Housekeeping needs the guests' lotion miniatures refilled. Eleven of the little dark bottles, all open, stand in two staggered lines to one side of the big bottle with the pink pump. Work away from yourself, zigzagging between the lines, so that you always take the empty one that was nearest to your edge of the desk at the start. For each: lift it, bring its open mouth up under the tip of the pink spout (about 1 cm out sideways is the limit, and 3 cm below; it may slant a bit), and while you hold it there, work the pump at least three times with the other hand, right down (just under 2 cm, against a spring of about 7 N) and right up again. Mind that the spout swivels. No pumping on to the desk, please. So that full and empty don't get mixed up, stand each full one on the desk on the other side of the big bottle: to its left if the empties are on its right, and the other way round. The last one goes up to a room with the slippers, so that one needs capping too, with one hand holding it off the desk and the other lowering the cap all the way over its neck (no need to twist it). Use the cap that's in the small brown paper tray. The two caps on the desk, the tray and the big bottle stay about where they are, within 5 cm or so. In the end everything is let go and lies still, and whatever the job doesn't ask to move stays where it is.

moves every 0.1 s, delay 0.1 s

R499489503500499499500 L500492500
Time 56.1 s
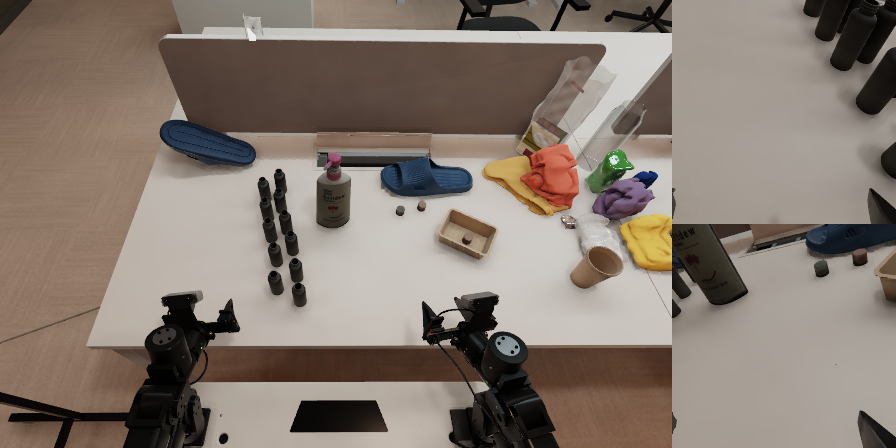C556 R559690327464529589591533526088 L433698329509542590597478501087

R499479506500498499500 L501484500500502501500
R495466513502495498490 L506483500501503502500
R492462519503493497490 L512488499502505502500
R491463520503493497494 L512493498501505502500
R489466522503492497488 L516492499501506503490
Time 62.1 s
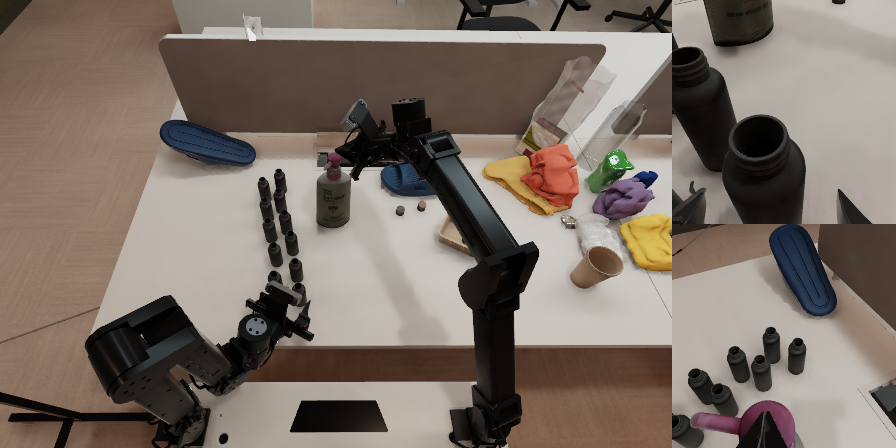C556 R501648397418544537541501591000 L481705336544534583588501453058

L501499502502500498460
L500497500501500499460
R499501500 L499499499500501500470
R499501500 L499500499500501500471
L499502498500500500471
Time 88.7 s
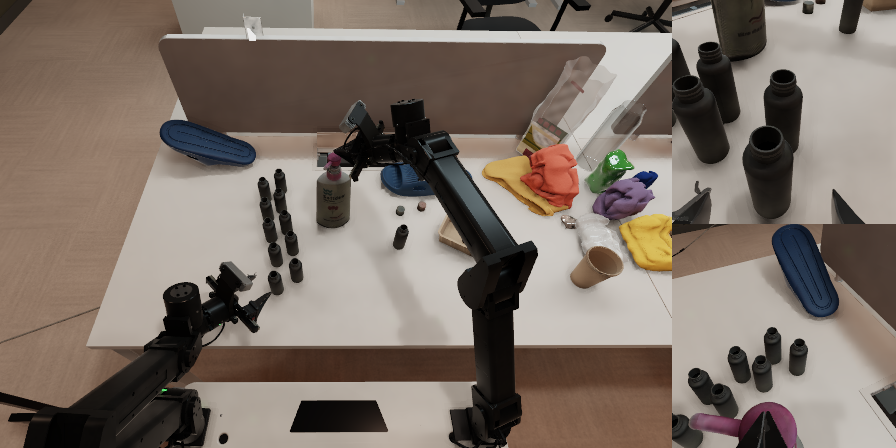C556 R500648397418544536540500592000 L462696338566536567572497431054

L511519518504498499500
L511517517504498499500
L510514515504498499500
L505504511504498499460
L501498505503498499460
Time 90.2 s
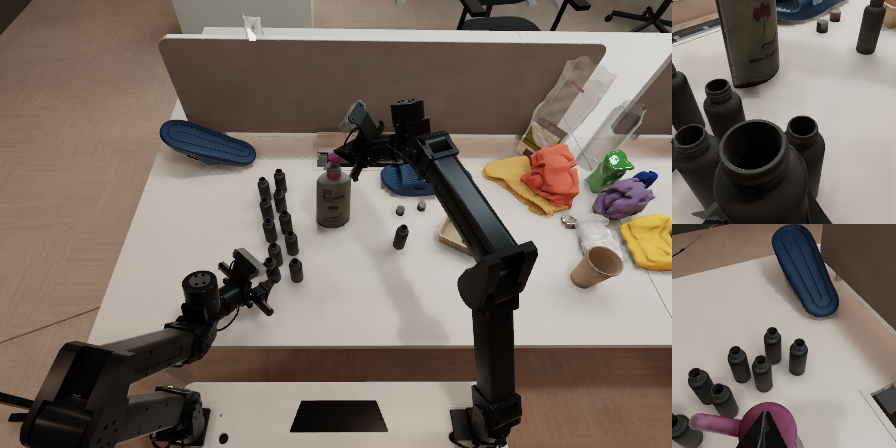C556 R500648397418544536540500592000 L467691347563532571575501433031

L509470519491494505490
L515479524492493504490
L519492527493493503490
L521496529495494502490
L523498529496494502490
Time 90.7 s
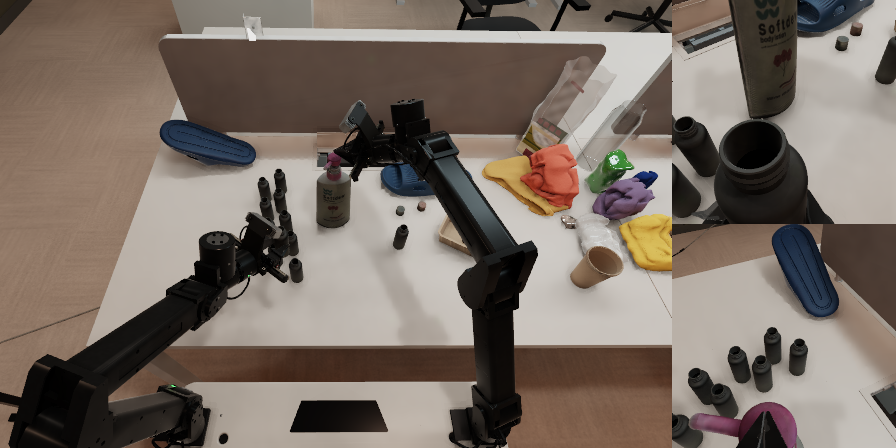C556 R500648397418544536540500592000 L474679358555543571579499439031

L515498519498495501490
L515496520498495501490
L518495525497495501490
L523493529497495501490
L514496519498496501490
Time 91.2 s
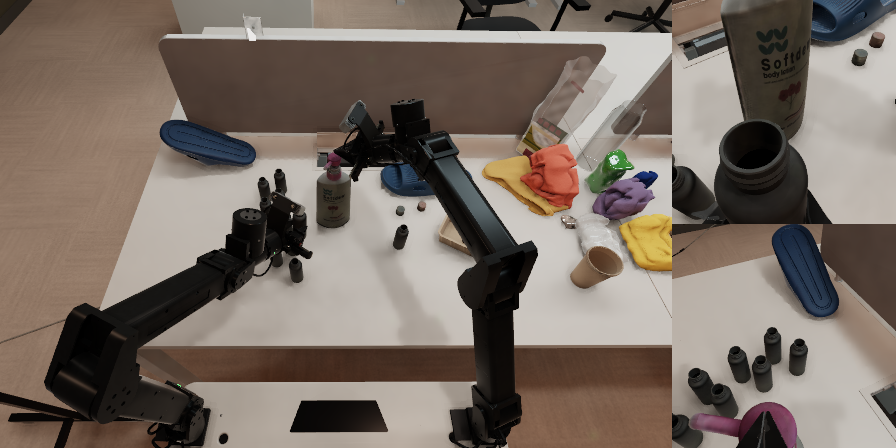C556 R500648397418544536540500592000 L483678370549547573583498445031

L513494518498497501490
L515491521498497501490
L516490522498498501490
L513493517498498501490
L508496512
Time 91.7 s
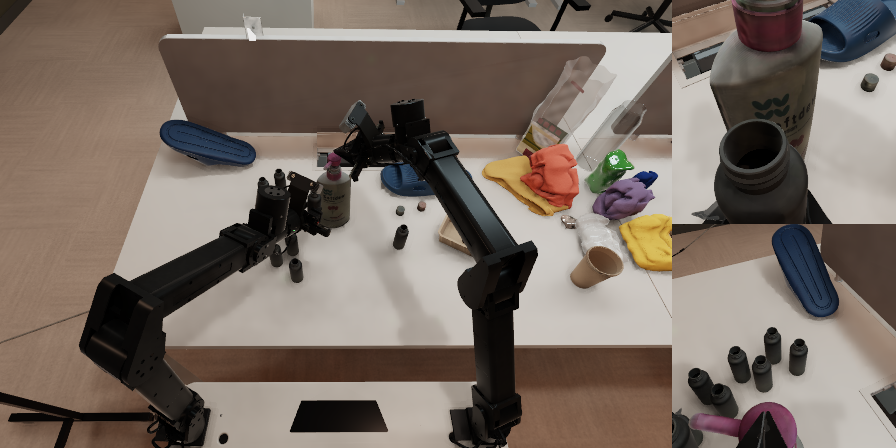C556 R500648397418544536540500592000 L490675380546550574585498448031

L510491515
L513485521499498501490
L509488514
L503497503
hold
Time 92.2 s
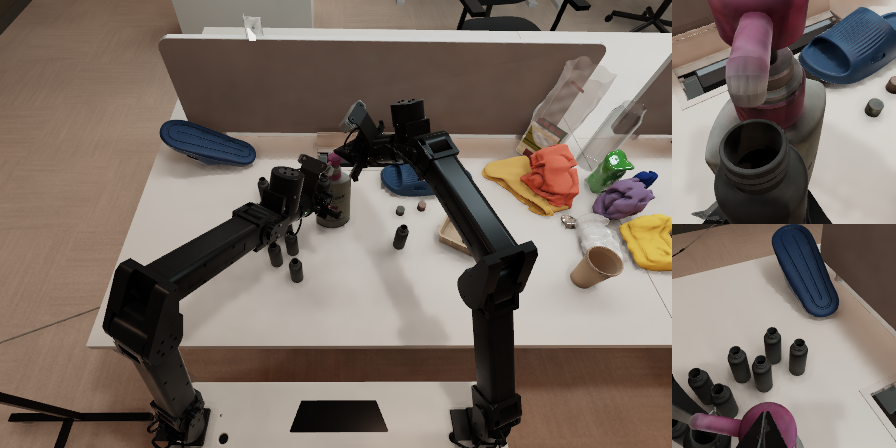C556 R500648397418544536540500592000 L495671387544551574586498450031

hold
hold
hold
hold
hold
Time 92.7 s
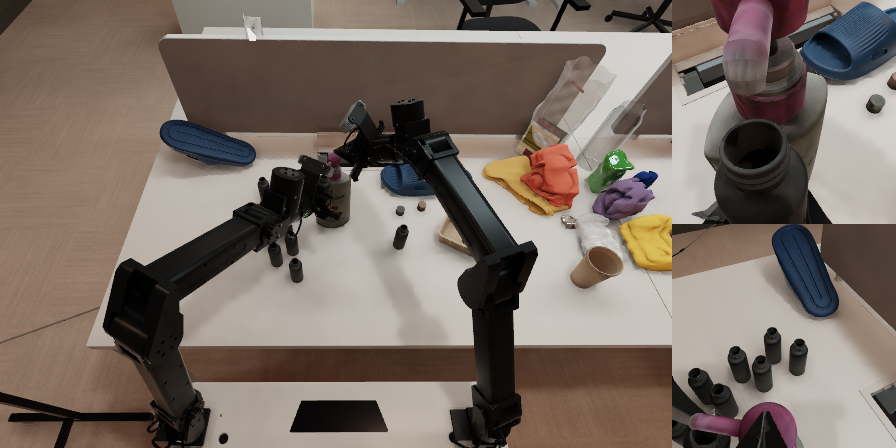C556 R500648397418544536540500592000 L495671387543552574587498450031

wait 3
R502514501498501498500
R504530503495503496500
R505535504494504495500
R507543504492505493500
R509558504489507491500
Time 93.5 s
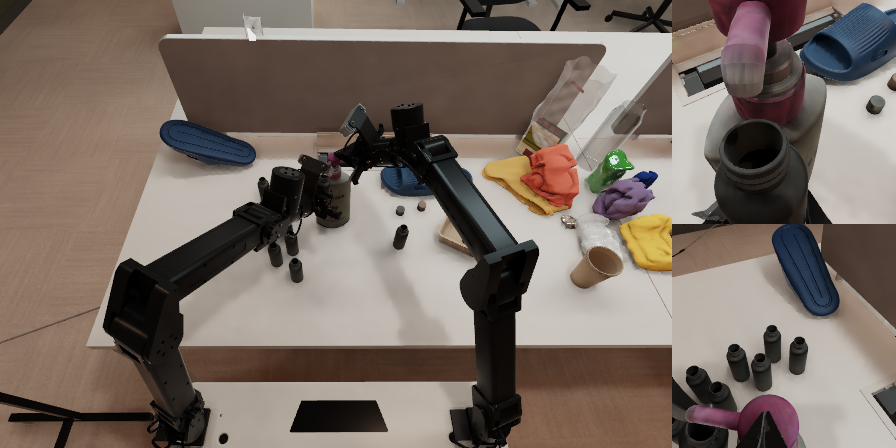C556 R500651397417543536540499592000 L495671387543552574587498450031

R510562503487508490500
R510551503489507491500
R511544502489507491500
R507522501491505493500
R504499499494502496500
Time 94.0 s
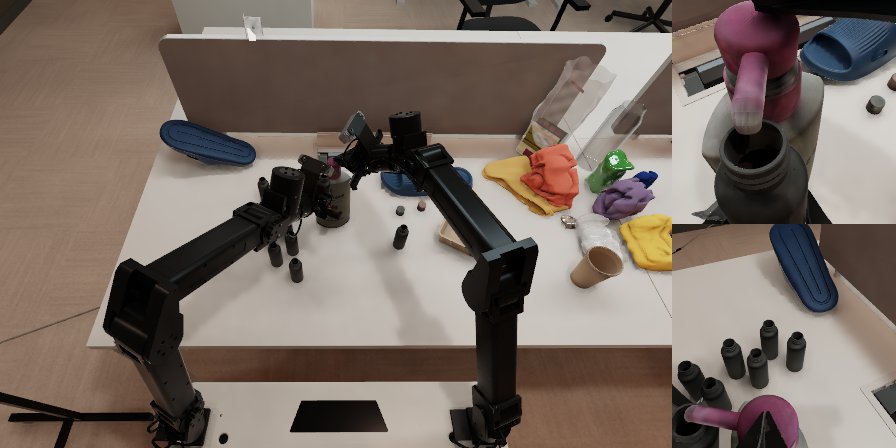C556 R500655398418543537540499592000 L495671387543552574587498450031

R501489498498500499500
R498484497501498501500
R501512500496501498500
R503528502494503496500
R504532503493503495500
